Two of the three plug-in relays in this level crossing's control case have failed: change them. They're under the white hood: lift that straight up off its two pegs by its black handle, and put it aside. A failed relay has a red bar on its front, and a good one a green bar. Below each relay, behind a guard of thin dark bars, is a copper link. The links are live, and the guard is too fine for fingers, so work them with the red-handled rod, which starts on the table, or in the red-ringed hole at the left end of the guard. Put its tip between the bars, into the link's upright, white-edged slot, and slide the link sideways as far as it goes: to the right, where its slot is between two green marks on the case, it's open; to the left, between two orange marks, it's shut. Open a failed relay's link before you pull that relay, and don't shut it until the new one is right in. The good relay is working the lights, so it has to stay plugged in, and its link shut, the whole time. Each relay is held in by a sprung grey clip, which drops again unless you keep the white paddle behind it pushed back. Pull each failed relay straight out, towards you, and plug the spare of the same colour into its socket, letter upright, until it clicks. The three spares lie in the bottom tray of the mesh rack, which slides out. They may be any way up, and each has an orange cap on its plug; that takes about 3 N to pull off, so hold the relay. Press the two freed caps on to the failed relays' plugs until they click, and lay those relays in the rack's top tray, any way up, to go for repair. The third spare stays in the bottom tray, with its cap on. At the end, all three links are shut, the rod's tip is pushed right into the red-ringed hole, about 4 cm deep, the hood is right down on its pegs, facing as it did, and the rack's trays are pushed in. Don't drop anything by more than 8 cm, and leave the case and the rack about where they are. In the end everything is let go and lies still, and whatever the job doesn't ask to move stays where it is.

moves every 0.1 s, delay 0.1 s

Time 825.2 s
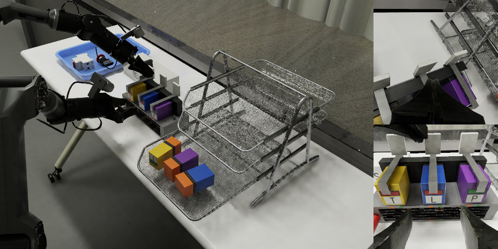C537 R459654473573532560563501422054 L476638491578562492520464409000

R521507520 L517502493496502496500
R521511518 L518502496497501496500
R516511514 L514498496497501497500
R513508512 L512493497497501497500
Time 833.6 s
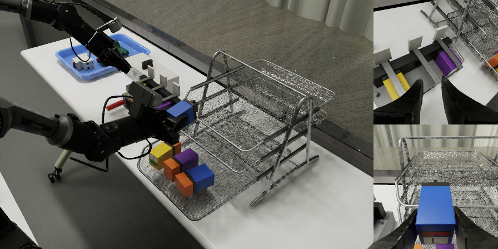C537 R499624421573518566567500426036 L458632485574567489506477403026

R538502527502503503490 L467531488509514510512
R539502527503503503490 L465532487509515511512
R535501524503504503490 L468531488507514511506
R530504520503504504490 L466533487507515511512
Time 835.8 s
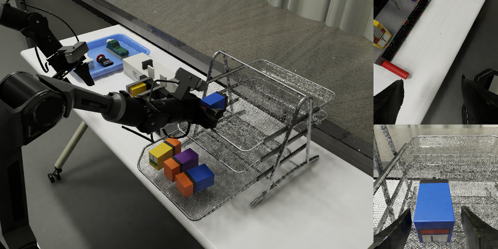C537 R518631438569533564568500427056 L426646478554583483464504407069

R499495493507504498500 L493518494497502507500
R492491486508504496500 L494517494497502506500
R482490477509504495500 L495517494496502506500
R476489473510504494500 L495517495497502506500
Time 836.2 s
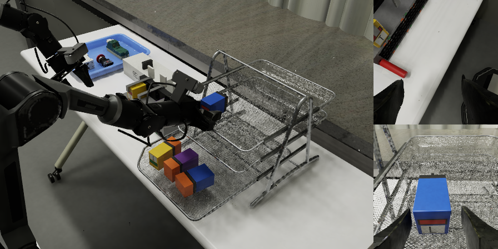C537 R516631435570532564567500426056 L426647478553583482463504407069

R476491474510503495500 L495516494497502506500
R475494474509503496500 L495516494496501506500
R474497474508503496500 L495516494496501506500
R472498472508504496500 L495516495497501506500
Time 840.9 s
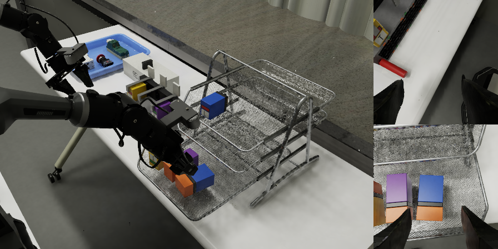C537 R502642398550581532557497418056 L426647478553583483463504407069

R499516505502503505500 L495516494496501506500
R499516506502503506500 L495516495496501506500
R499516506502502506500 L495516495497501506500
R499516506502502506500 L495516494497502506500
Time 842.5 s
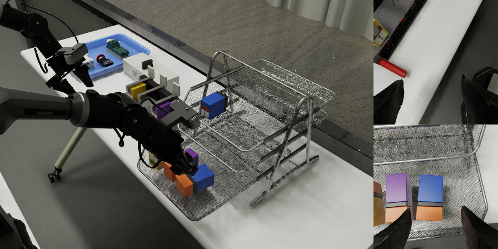C537 R502642398550581531557497418056 L426647478553583483463504407069

R499516506502502506500 L495516494496501506500
R499516506502502505500 L495516495496501506500
R501525509502503506500 L495516495497501506500
R504533512502505507500 L495516494497502506500
R507542515502506507500 L495516495496501506500
R508547517503506507500 L495516495496501506500
R508546517503506506500 L495516495497501506500
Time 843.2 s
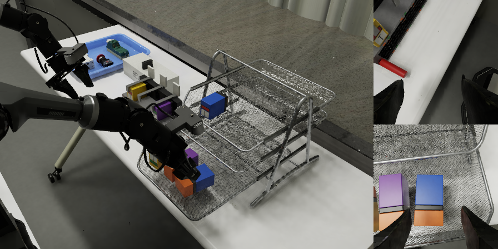C537 R504648399549582529554498416056 L426647478553583483463504407069

R508544515503505506500 L495516494497502506500
R508540511503504506500 L496516494496502506500
R508535508503503505500 L495516495496501506500
R509531506502503504500 L495516495497501506500
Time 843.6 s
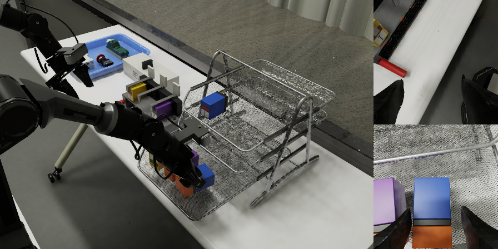C537 R507657402548583529552500415056 L426647478553583482463504407069

R509529505502503504500 L496516494497501506500
R506522504503503503500 L496516494497501506500
R503517503503503503500 L496516495497501506500
R501513503503503503500 L496516495497501506500
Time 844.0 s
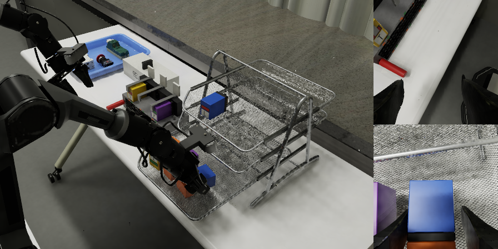C537 R510662403547583529552500415056 L426647478553583482463504407069

R499513503502503504500 L496516495497501506500
R499513503502504504475 L496516495497501506500
R499513503502504504475 L496516495496501506500
R499513503502504504485 L496516495496501505500
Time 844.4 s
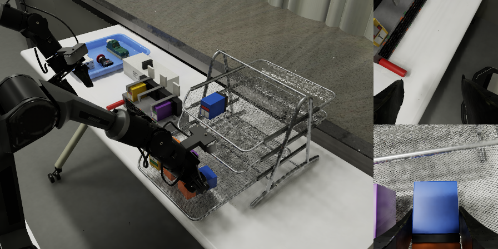C537 R510662403547583529552500415046 L426647478552583482463504407069

R498513503502503504485 L496513495497501505500
R498513503502503504485 L496511495498501504500
R498513503502503504490 L497510495497501504500
R498513503502503504490 L497510495497501504500
R497501503502503504490 L497511495498501504500
R496489502502503504490 L497511495498501504500
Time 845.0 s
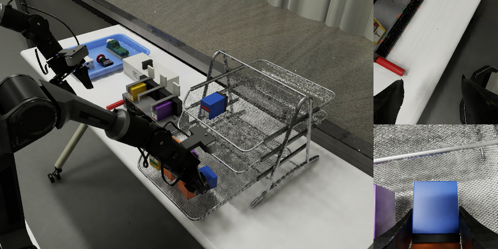C537 R510662403548583528552500414046 L425648477551584482463503407069

R491469502502502503490 L497510495497501504500
R487451503503501502490 L497510496497501504500
R479457513502493502490 L497510496498501504500
R472471523499486504490 L497510496498501504500
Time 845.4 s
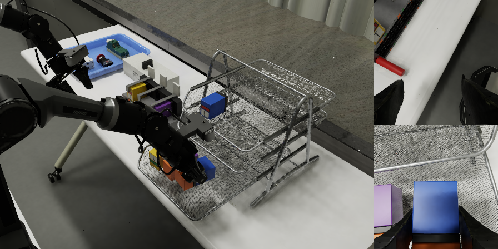C537 R508650401547584527552498415046 L425648477551584482463503407069

R468492531497480506490 L497510496497501504500
R467502535497478507490 L497510496498501504500
R469507536498477507490 L497510496498501504500
R469508537498477507490 L497510496497501504500
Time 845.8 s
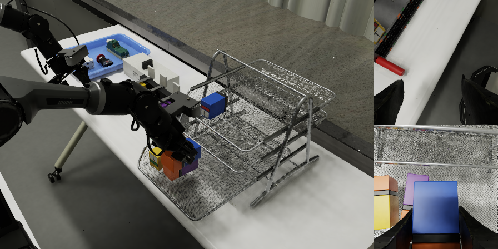C537 R499644408539586532570495429046 L425648477551584482463503407069

R469510537498477507490 L497510496497501504500
R468511537498477507490 L497510496498501504500
R468511536499477507490 L497510496498501503500
R468511536500477508490 L497510496498501503500
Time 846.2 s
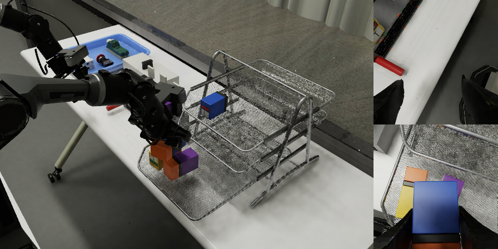C537 R491643417528589537587493452046 L425648477551584482463502407069

R467511536500477508490 L497510496498501504500
R466511536500477509490 L498510496498501503500
R465510536501477509490 L498510496498501503500
R464510536502476509490 L498510496498501503500
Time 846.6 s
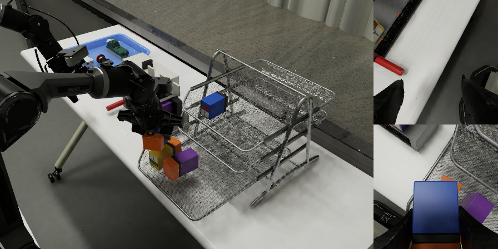C537 R483644426515590541597494478046 L425648477551584482463502407069

R463510535503476509490 L498510496498501503500
R462509535503476509490 L498510496498501503500
R461508535503476510490 L498510496498501503500
R460507534504477510490 L498510496498501503500
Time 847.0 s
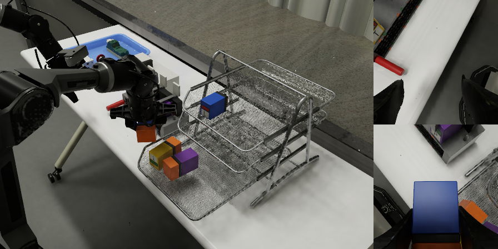C537 R475645435502590543600495506046 L425648477551584482463502407069

R460507534505477510490 L498510496498501503500
R459506533505476510490 L498508497498501503500
R458506533506476511490 L498505497
R457505533506476511490 L499502497
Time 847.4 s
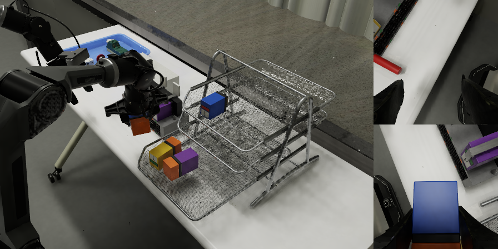C537 R468646444489589544594495534046 L425650477549585481462501407069

R457513533507479512490 L499501497
R457519533506481512490 L499501498
R463518526505487512490 L499501498
R468520521504493511490 L499501498
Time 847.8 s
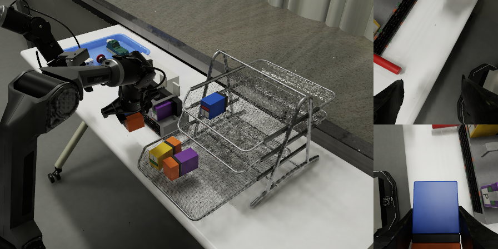C537 R460650453476587544583495555046 L425650477549585481462501407069

R472519518503497511490 L499501498
R476519517503500510490 L499501498
R477518514502501511490 L499501498
R478512511502501511490
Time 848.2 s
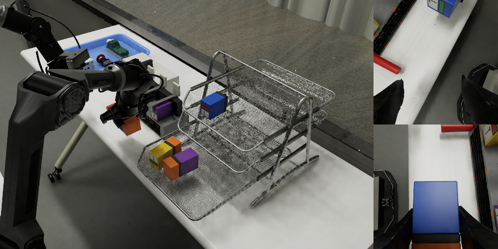C537 R457657457473586544580494560046 L425651477549585480462500407069

R478510509501502511490
R478510508501502511490
R478510508501502511490
R479510507501502511490
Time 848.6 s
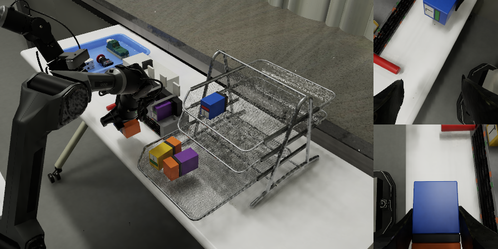C537 R456660458473585544579494561046 L425651477549585480462500407069

R479510507500502510490
R479509507500502510490
R479508506500502511490
R480505505501503511490
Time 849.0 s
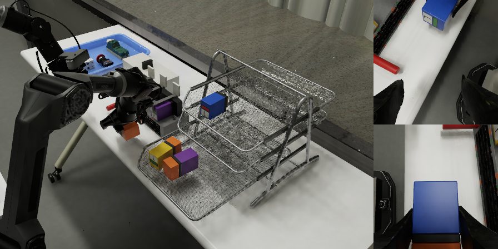C537 R455663459473586544579494561046 L425651477548585480462500408069

R481502505501503511490
R482501505501503510490
R482500504501502510490
R482500504500502510490
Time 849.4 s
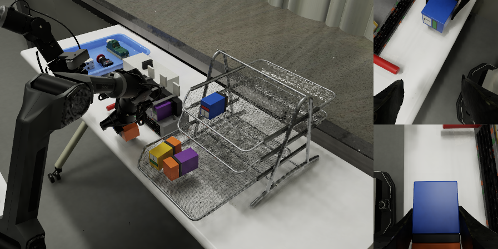C537 R455664460473585544579494561046 L425651477548585480462500408069

R481501503500502511490
R481500503500502511490
R481500503500502510490
R481500504501502510490
R482500503501502510490
R482500503500502510490
R481500503500503511490
R481500503500503511490
R482500503500502511490
R481500503500502511490
R481499504500502511490
R481499504501502510490
R481499504501502510490
R482499504501502510490
R481499503500503511490
R481499503500503511490
R481499503500502511490
R481499503500502511490
R481499504501502511490
R479504505500503511490
R477509505499503512490
R476513505498503513490
